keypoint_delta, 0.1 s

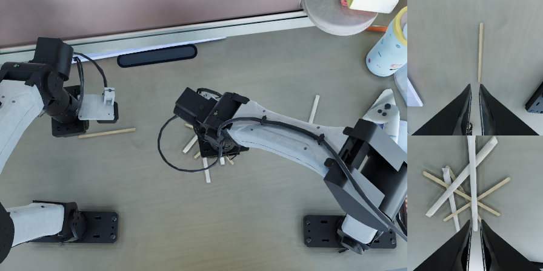R 24 823 183, -2 100 1, 99 2 16, 18. L -289 783 235, 2 100 1, 14 1 -99, 16. Camera 856, -2 97 25, 100 2 0

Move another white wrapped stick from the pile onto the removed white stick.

R500505498505499497496499497 L500500500500500504501500496
